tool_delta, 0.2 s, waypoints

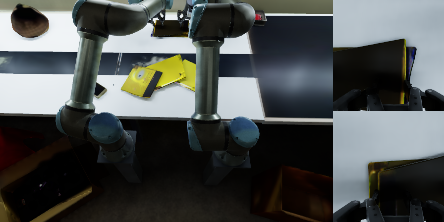R 100 938 1132, -22 98 3, -97 -22 11, 49. L -68 939 1148, 22 98 -2, -97 22 5, 49. Camera 970, -1 87 49, 100 2 0

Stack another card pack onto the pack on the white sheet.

R501501506499500500499 L500494502500500500499
